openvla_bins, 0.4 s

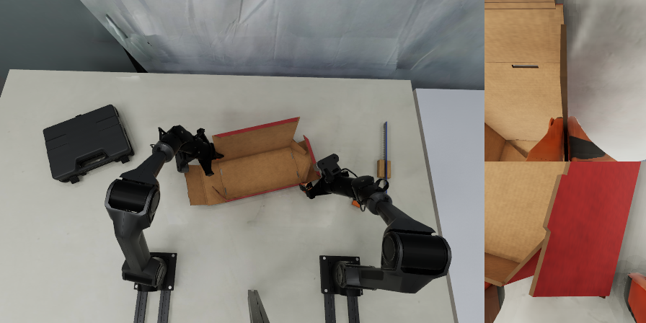R 246 67 953, -38 -3 92, 86 -38 34, 94. L -80 -21 958, 59 15 79, -23 -91 35, 2. Camera 971, 0 -31 -95

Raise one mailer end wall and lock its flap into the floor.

110 130 120 131 135 113 203 128 128 128 129 128 128 0
